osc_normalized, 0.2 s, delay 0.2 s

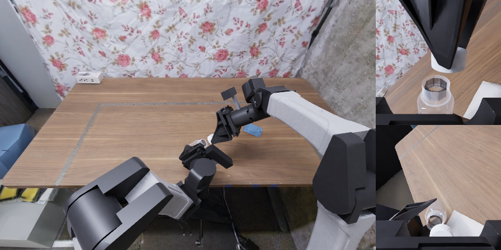R 394 -70 144, 12 79 -60, 79 -44 -43, 33. L 396 17 77, 99 -7 -14, -15 -73 -67, 42. Camera 11 43 627, 69 -3 -73, -3 -100 1

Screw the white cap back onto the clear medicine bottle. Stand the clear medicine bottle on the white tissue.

[0.003, 0.023, -0.022, 0.004, -0.009, 0.006, 1.00, 0.000, -0.004, 0.002, 0.000, 0.000, 0.000, 1.00]
